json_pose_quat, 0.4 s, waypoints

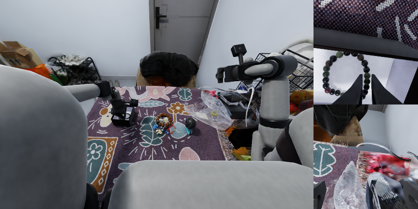R 551 -282 265, 82 -7 -57, 2 -99 16, 89. L 460 255 33, -14 -15 -98, -98 -10 15, 10. Base. Camera 65 58 550, 70 1 -72, 1 -100 0
{"right": {"position": [0.551, -0.282, 0.265], "rotation": [0.064, 0.885, 0.046, 0.459], "gripper": 0.089}, "left": {"position": [0.460, 0.255, 0.033], "rotation": [0.101, 0.743, -0.661, -0.002], "gripper": 0.010}, "base": [0.000, 0.000, 0.000]}

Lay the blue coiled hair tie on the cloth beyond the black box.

{"right": {"position": [0.551, -0.283, 0.265], "rotation": [0.063, 0.884, 0.046, 0.461]}, "left": {"position": [0.462, 0.255, 0.033], "gripper": 0.022}}
